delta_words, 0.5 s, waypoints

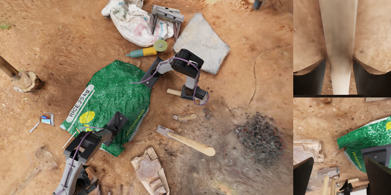R -309 927 -277, 2 100 2, -59 0 81, 87. L 280 1145 229, 19 98 -4, -25 1 -97, 46. Camera 1160, 0 98 17, 100 0 0

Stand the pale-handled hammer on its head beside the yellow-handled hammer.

R right 0 open 1 L right 1 near 1 tipnear 1 close 46
